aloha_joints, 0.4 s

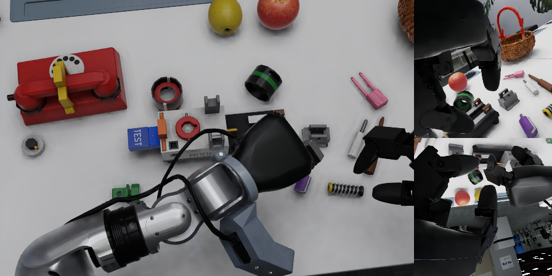R joints 30 -78 -9 -17 2 -37 -10, 195 -171 207, 10 57 -82, 66 57 48, 27, tips 4 66 127, 3 100 122, -41 42 60. L joints -40 24 -66 -12 61 15 -13, 241 -81 106, 26 -9 -96, -24 96 -16, 42, tips 3 -58 120, 0 -114 127, -40 -49 61. Camera 54 30 776, 34 -3 -94, -8 -100 0
[-0.702, 0.424, -1.153, -0.204, 1.062, 0.262, -0.227, 0.44, 0.003, -0.058, 0.120, 0.000, -0.114, 0.127, -0.040, -0.049, 0.061, 0.521, -1.359, -0.157, -0.289, 0.042, -0.654, -0.172, 0.28, 0.004, 0.066, 0.127, 0.003, 0.100, 0.122, -0.041, 0.042, 0.060]

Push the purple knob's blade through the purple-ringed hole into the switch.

[-0.792, 0.268, -1.307, 0.071, 1.146, 0.116, -0.074, 0.51, 0.004, -0.059, 0.120, 0.000, -0.113, 0.127, -0.040, -0.049, 0.061, 0.521, -1.359, -0.157, -0.289, 0.042, -0.654, -0.172, 0.34, 0.004, 0.067, 0.127, 0.003, 0.100, 0.122, -0.041, 0.042, 0.060]
